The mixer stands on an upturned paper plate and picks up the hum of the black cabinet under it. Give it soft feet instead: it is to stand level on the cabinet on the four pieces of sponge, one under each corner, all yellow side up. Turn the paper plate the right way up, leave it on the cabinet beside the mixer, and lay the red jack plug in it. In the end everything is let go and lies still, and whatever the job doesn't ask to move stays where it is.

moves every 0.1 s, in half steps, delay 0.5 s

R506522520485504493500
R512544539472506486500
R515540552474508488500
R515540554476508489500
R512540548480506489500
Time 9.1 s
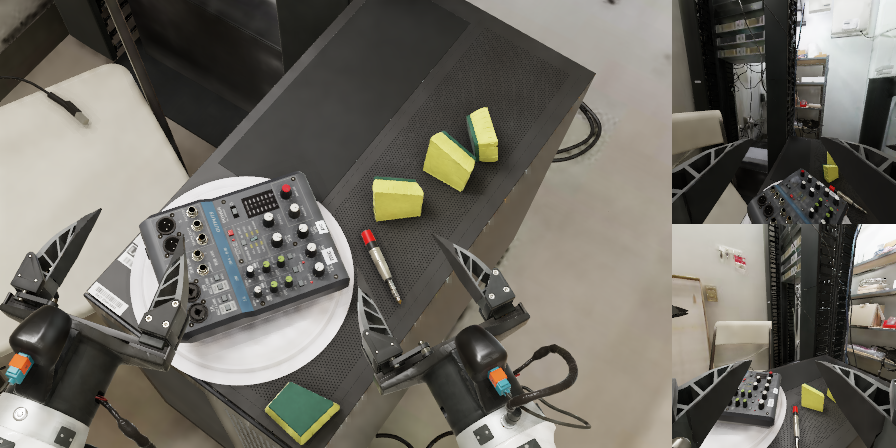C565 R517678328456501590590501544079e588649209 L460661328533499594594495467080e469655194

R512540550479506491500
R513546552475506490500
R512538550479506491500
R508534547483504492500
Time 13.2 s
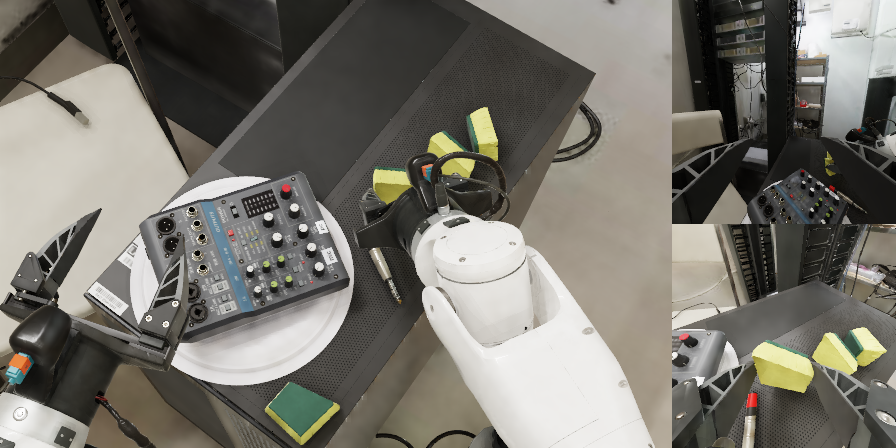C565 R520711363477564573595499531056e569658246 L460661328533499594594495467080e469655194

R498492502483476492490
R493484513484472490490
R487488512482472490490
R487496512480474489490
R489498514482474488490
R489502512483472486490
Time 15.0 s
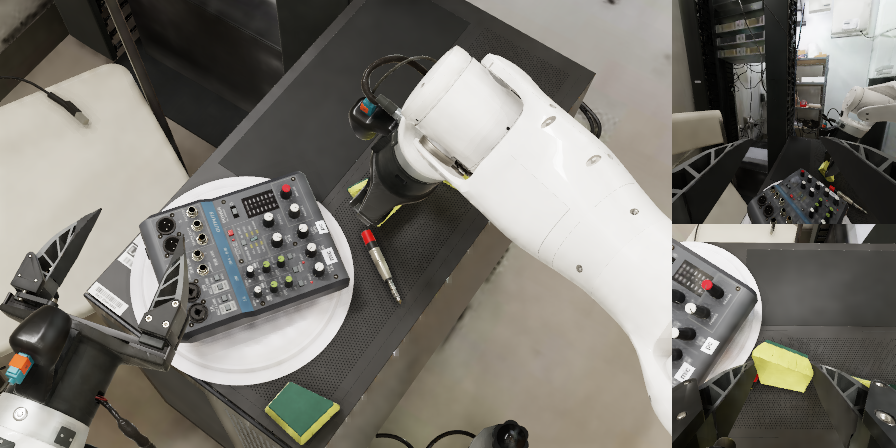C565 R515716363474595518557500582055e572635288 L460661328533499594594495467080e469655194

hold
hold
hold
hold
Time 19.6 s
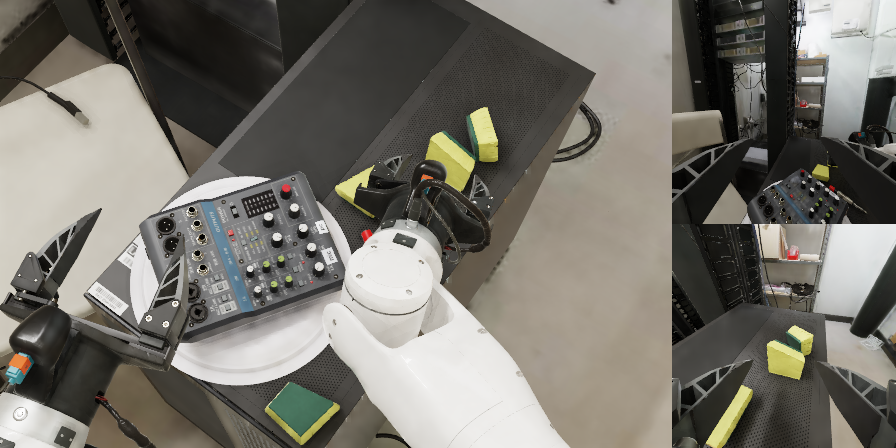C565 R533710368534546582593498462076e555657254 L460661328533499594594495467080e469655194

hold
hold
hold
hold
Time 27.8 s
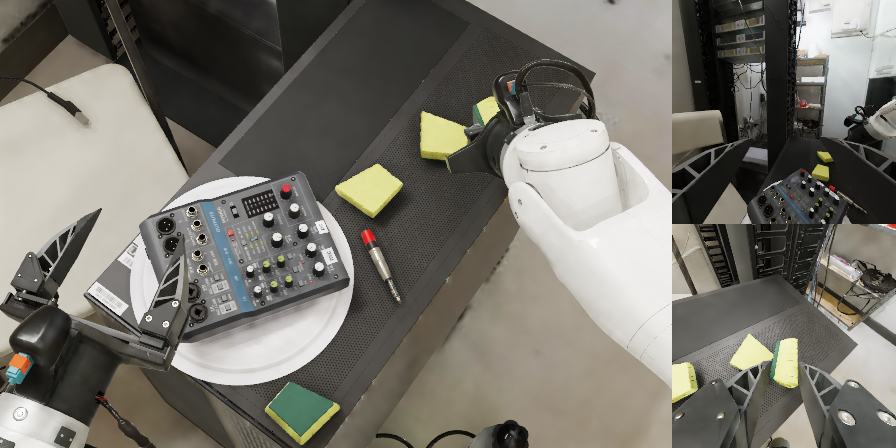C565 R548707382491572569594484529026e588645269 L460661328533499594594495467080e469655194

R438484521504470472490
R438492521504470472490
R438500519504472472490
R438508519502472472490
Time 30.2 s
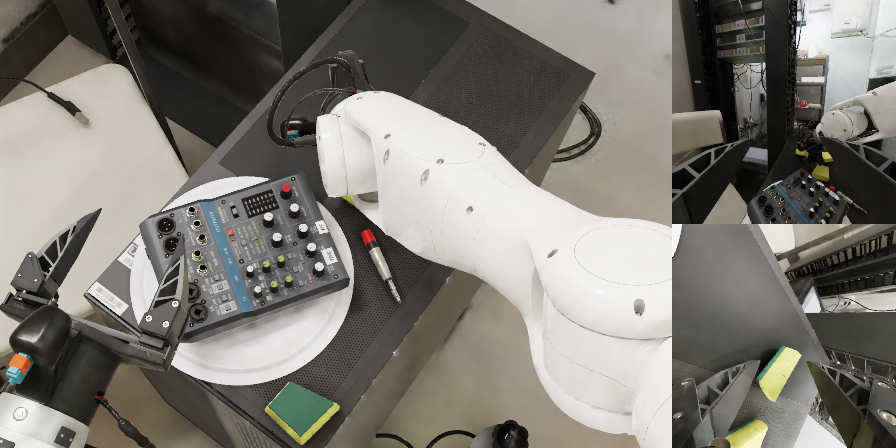C565 R507715395492572568489431572058e550627294 L460661328533499594594495467080e469655194

R502478474498516518500
R500464473497524524500
R502476484498516516500
R495492495499504506500
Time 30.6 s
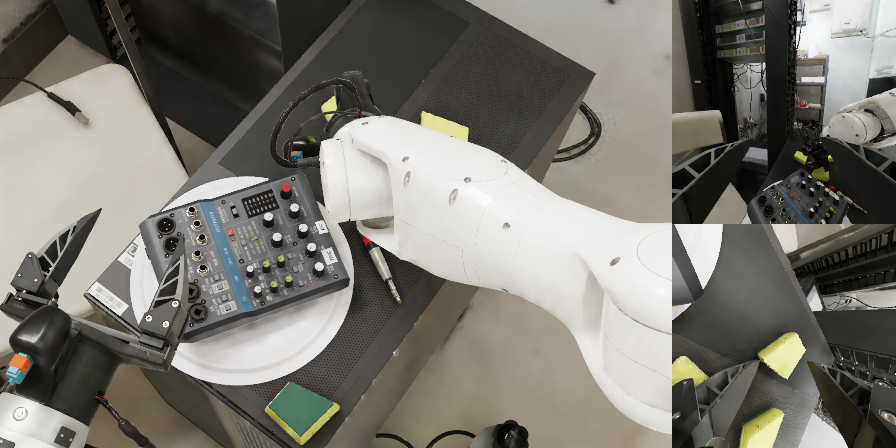C565 R509715388492573568492431572059e560629294 L460661328533499594594495467080e469655194

hold
hold
hold
hold
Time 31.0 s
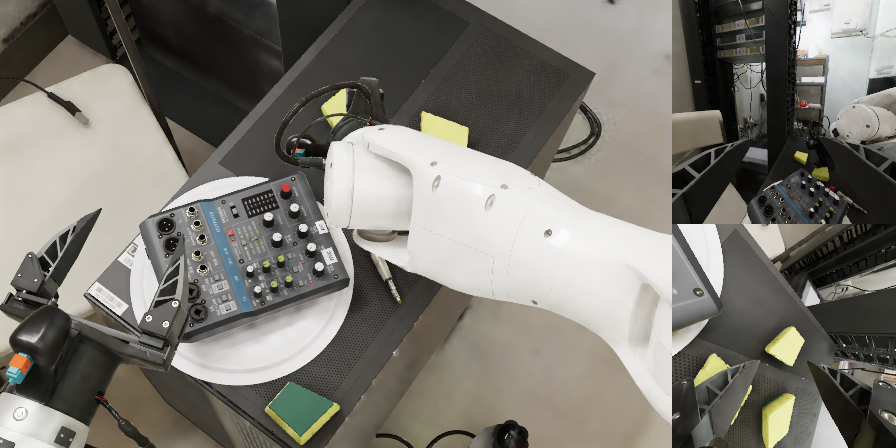C565 R509710383492573568509432573059e568630293 L460661328533499594594495467080e469655194

R500488500500512510520
R500476498502524521520
R503468495501530525511
R508468492499530524500
R514464491501530525500
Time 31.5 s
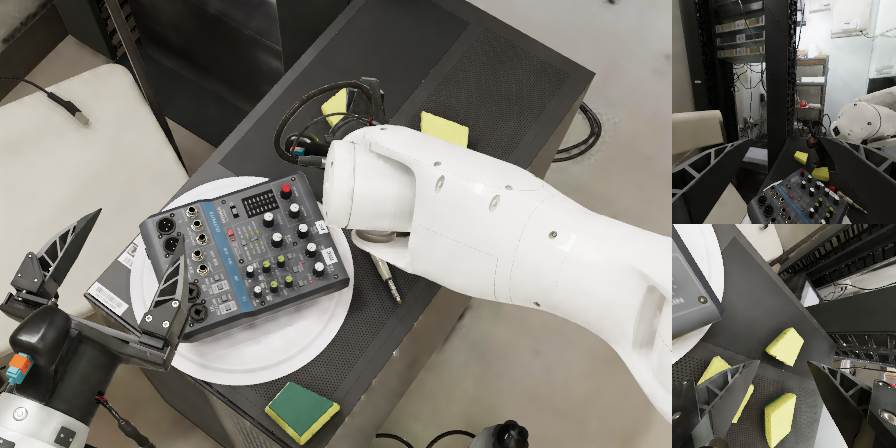C565 R509710382492573568511433573059e569631292 L460661328533499594594495467080e469655194

R519468488501530525500
R526476483501530525500
R531482482501530525500
R537494482501530525500
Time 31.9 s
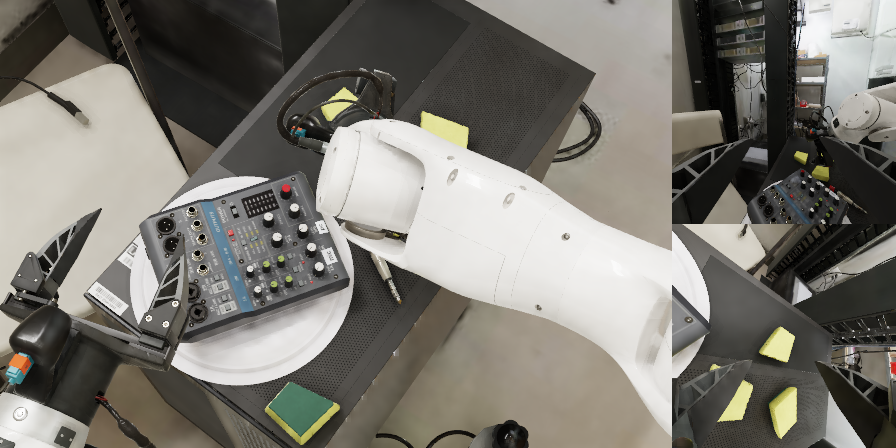C565 R510705382494572570532435569078e570634289 L460661328533499594594495467080e469655194

R539500482503530525500
R537508480503530525500
R535512479501530525500e508526457
R535518481501530525500e507522461
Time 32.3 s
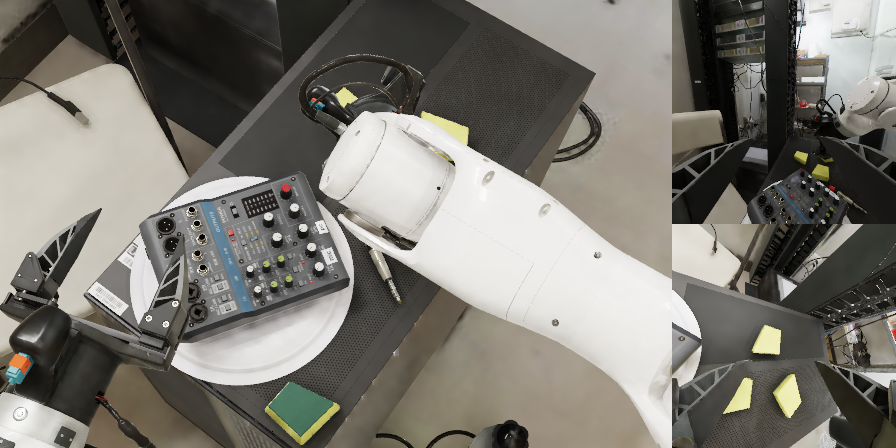C565 R514698380497570571557442559078e573640283 L460661328533499594594495467080e469655194

R536518485503528523500
R534526485503528525500
R532528487503530525500
R529532488503530525500
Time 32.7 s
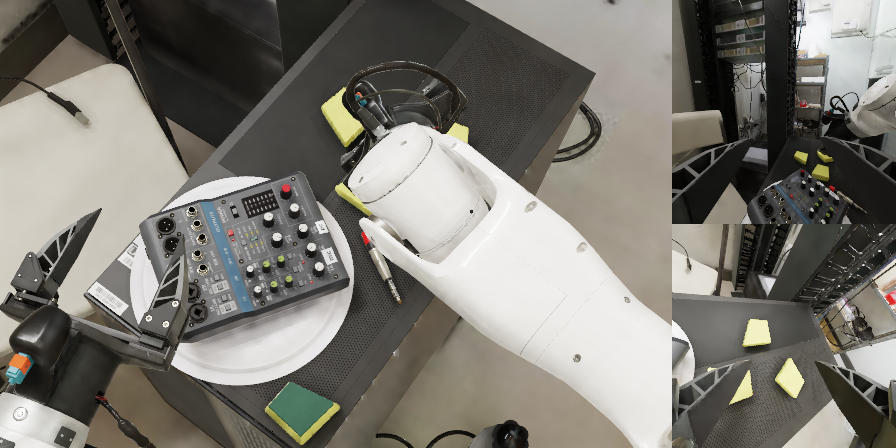C565 R522698377501568573577453543078e575647273 L460661328533499594594495467080e469655194

R523534491503526523500
R518528492501518515500
R511524494502514511500
R508520500501514513500e495502495
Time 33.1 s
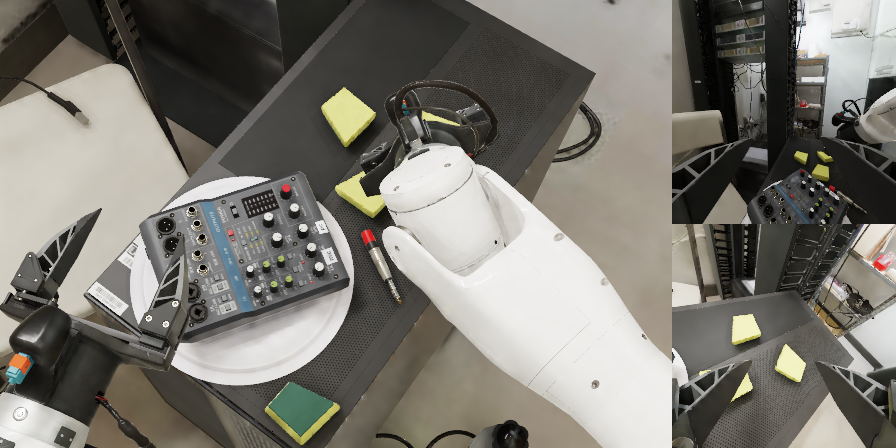C565 R528701375504567574591468525078e574651266 L460661328533499594594495467080e469655194

R509522498500512510500e495502497
R508516502502510509500
R506514501503510507500
R504516499502514511500
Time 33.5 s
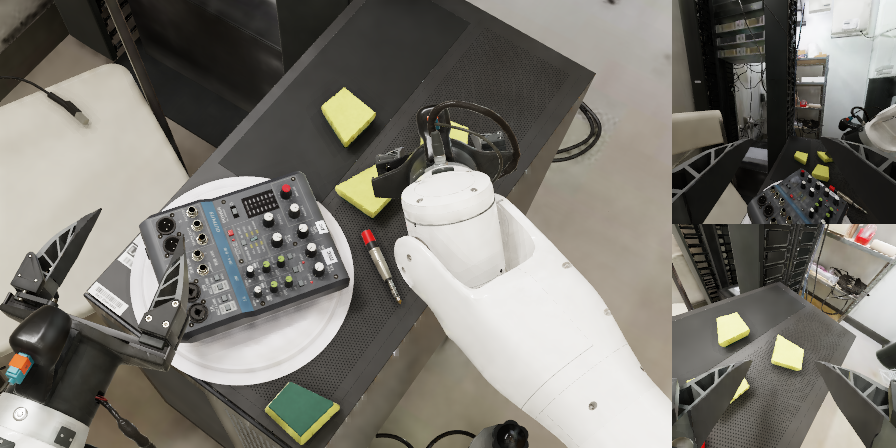C565 R532706373506566575598481509078e572654261 L460661328533499594594495467080e469655194

R502516500502520517500
R502516500502518517500
R500510498500510508500
R501504496
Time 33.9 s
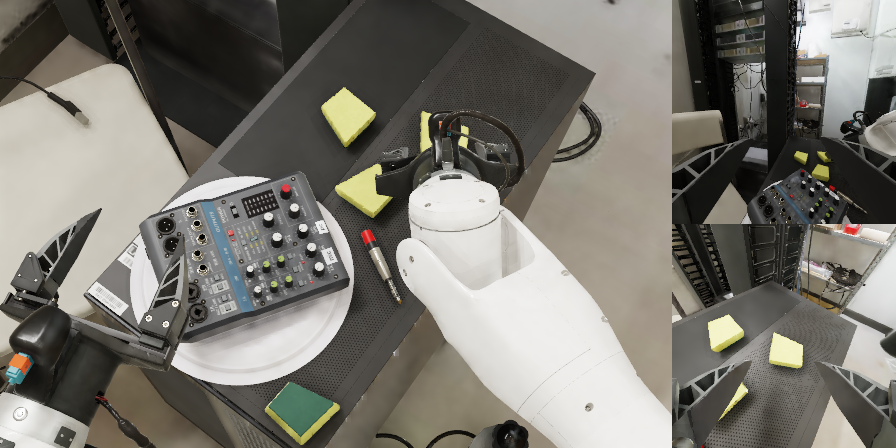C565 R533709374507565576599488501078e570655260 L460661328533499594594495467080e469655194

hold
hold
hold
R502514509
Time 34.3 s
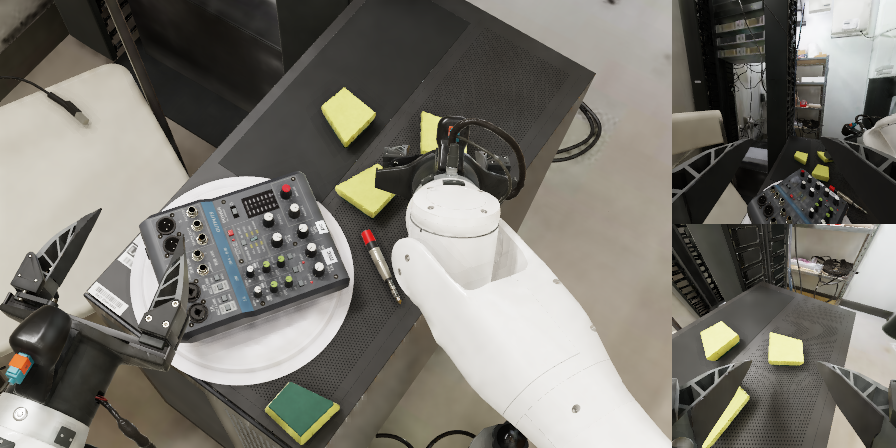C565 R534712374509564576599498490078e567655258 L460661328533499594594495467080e469655194

R504524517
R506534530
R504536538
R503522525
R502514519
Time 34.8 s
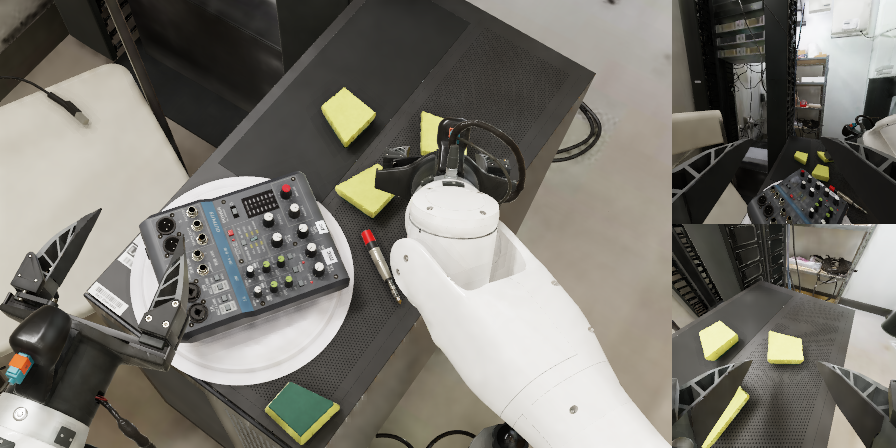C565 R534712374510565576599498489078e566655259 L460661328533499594594495467080e469655194

R499516522
R500512516500498498460
R500502508500498498460
R500500502500500500460
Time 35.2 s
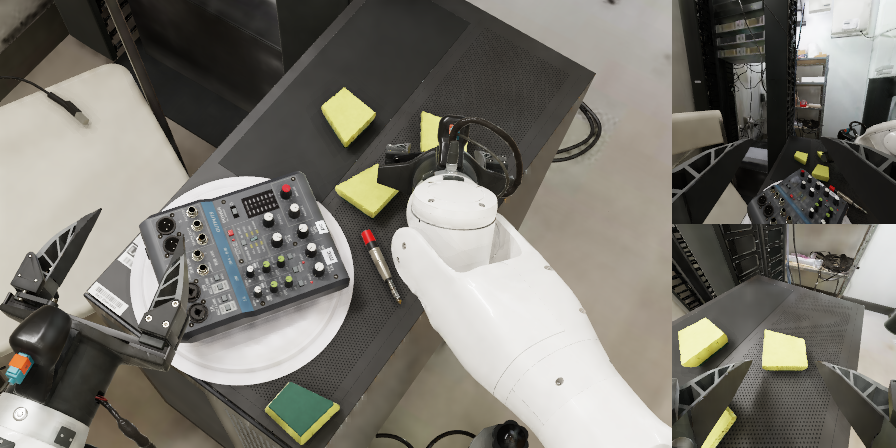C565 R535719379510565575599498488078e564653264 L460661328533499594594495467080e469655194

R500500500500500500460
R500500500500500500460
R500498500500500500460
hold
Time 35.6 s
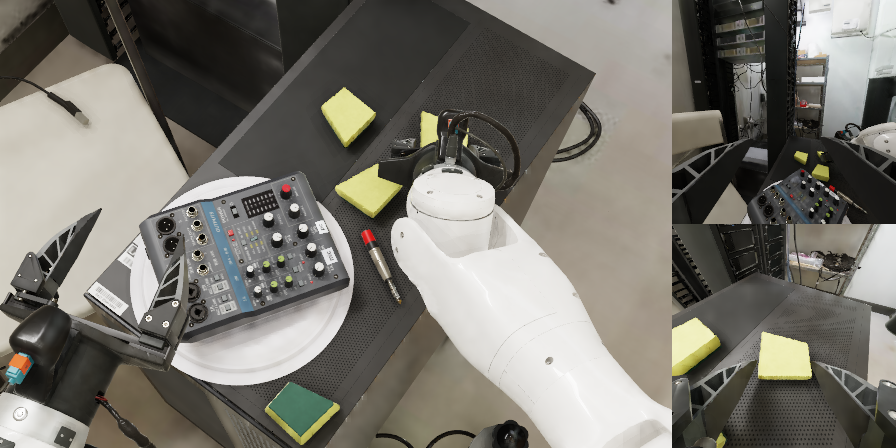C565 R535721382510565575599498489060e562652267 L460661328533499594594495467080e469655194

R499470494
R501442488
R499452494
R500482498
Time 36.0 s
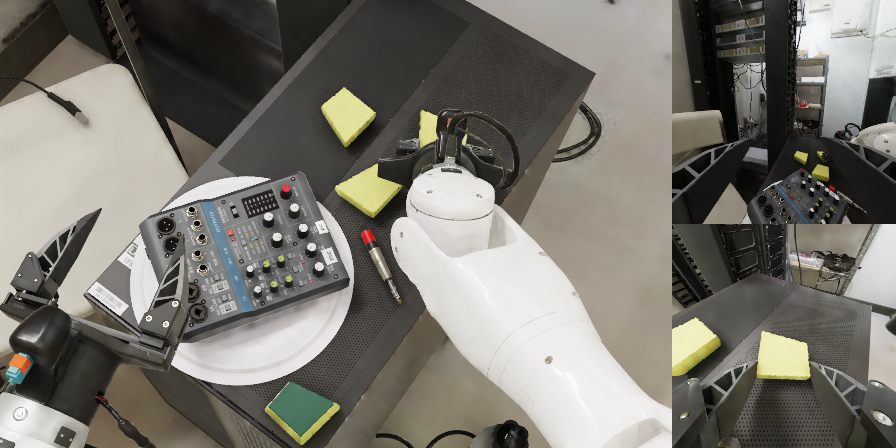C565 R535721383510565575599498489053e562652267 L460661328533499594594495467080e469655194

hold
hold
hold
hold
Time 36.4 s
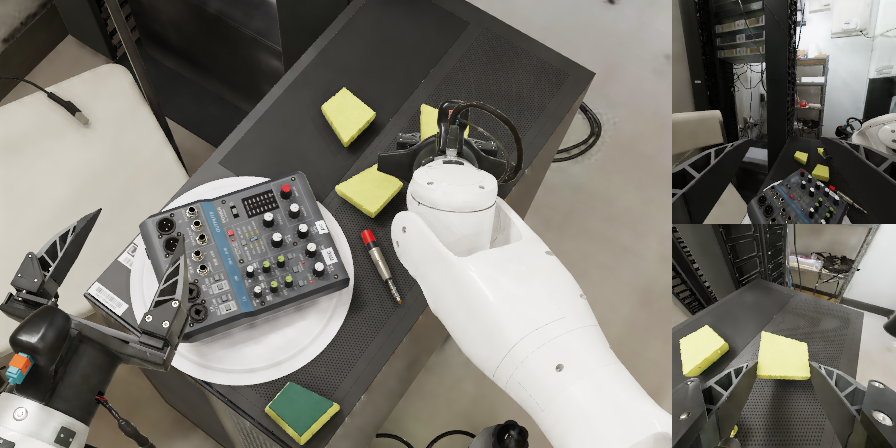C565 R535715381510565575599498489053e564653265 L460661328533499594594495467080e469655194

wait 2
R509498523500488500490
R519494545500476500490
R533502563502476498490
R532512567502478498490
R527516553500484498490
R522516538500482498490
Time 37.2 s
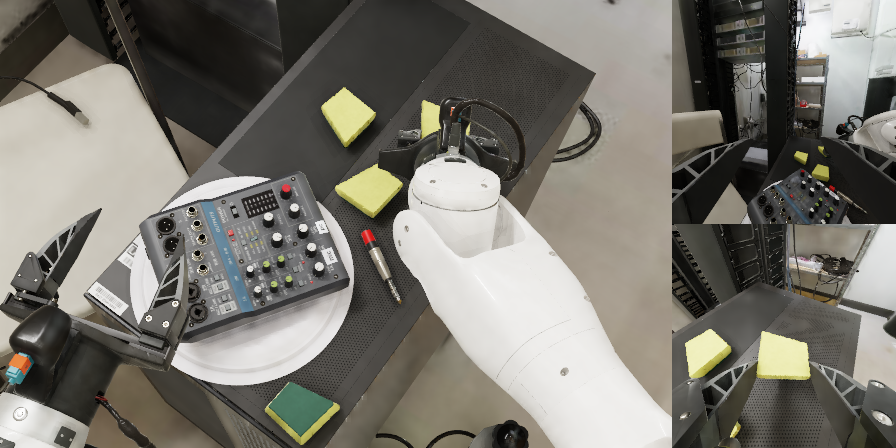C565 R535714382508565575600498491053e565652266 L460661328533499594594495467080e469655194

R510524527500476498490
R513528515500486498490
R507526506
R498516500498498498524
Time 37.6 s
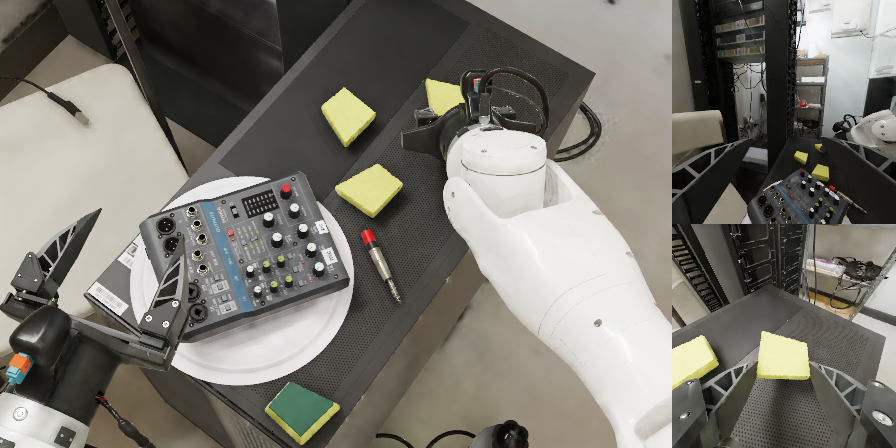C565 R539716392495565576600499507053e570648274 L460661328533499594594495467080e469655194

R496506499498498498524
R496502499500498500521
R496500501
hold
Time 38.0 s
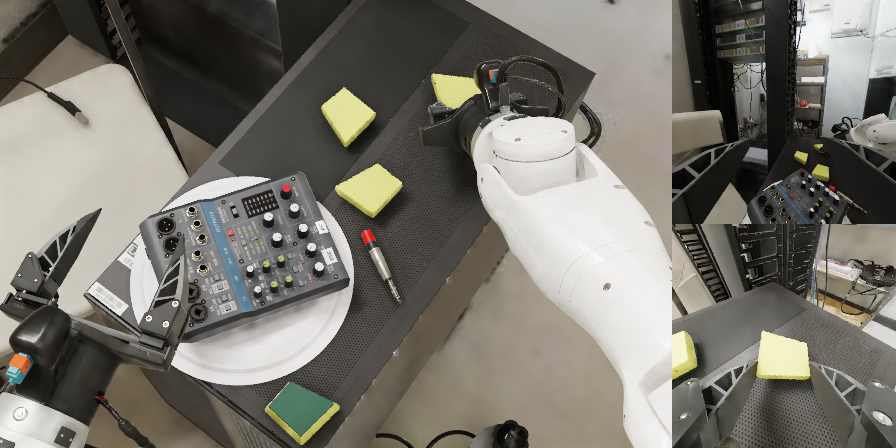C565 R542720397487564575598499518053e570643280 L460661328533499594594495467080e469655194

hold
hold
R501488486
R504476472
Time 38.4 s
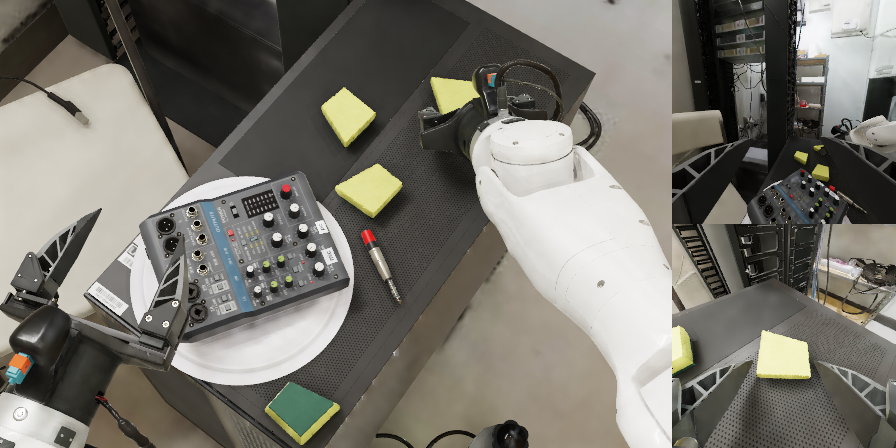C565 R542722397487565575598498519076e568642281 L460661328533499594594495467080e469655194

R509458459
R510444453
R506462471
R505488489
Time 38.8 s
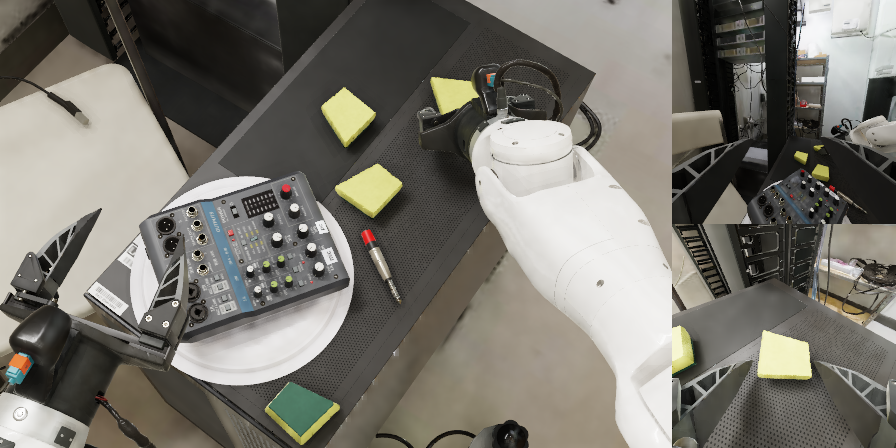C565 R542721397487565575598498519076e570643280 L460661328533499594594495467080e469655194

R505500497
R504500499
hold
hold
